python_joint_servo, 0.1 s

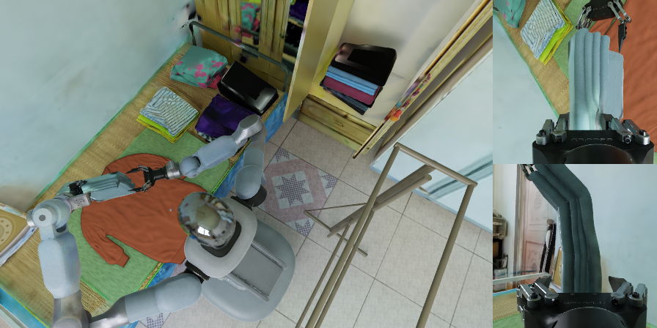R joints -3 33 -54 114 59 13 13, 534 13 337, 67 74 0, 74 -67 7, 86. L joints -49 -39 50 -92 -11 3 76, 573 127 489, 43 -39 -81, -60 55 -58, 44. Camera -170 87 1613, 21 -32 -92, -84 -54 0
right.servo_j([-0.048, 0.575, -0.949, 1.990, 1.033, 0.226, 0.232])
right.gripper.move(0.086)
left.servo_j([-0.849, -0.689, 0.870, -1.614, -0.196, 0.054, 1.335])
left.gripper.move(0.044)

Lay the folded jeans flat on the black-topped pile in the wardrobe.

right.servo_j([-0.043, 0.594, -0.946, 1.979, 1.036, 0.216, 0.244])
right.gripper.move(0.080)
left.gripper.move(0.003)
